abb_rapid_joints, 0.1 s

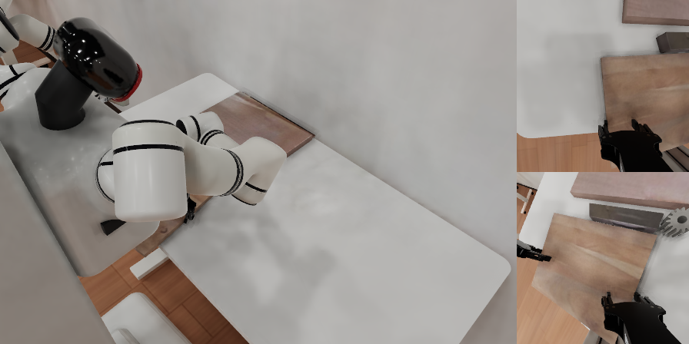R joints 58 121 -142 -72 59 67 47, 193 66 31, -12 26 -96, 43 -86 -29, 59. L joints -22 -60 151 81 -99 -52 -7, 170 361 29, -16 -18 -97, 2 -98 18, 59. Camera -174 -562 894, 52 47 -71, 68 -73 1
T_ROB_R: MoveAbsJ [57.8,121.2,-142.0,-72.0,58.6,67.4,46.9], vmax, fine, tool0;
T_ROB_R: g_MoveTo 59.4;
T_ROB_L: MoveAbsJ [-22.0,-60.2,150.5,80.8,-98.6,-51.7,-7.2], vmax, fine, tool0;
T_ROB_L: g_MoveTo 59.4;

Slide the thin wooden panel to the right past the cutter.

T_ROB_R: MoveAbsJ [52.9,115.6,-142.8,-78.0,59.6,66.4,45.0], vmax, fine, tool0;
T_ROB_L: MoveAbsJ [-25.0,-62.4,152.2,86.9,-94.3,-49.6,-16.5], vmax, fine, tool0;
